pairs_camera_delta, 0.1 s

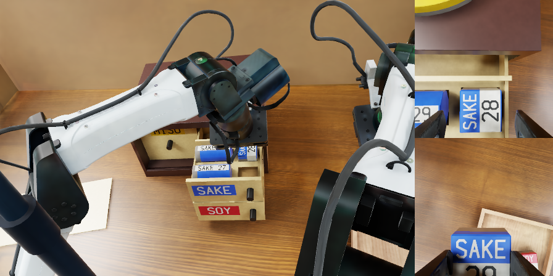R 289 1 618, 16 27 95, 99 -10 -13, 37. L 75 1 713, 24 26 94, 97 -9 -22, 48. Camera 700, -16 -69 -71

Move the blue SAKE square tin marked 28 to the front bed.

R: position x=+0 y=+0 z=+0 grip=-37 | L: position x=-1 y=+1 z=+0 rotation rx=+0.0 ry=+0.0 rz=+0.0 grip=-1
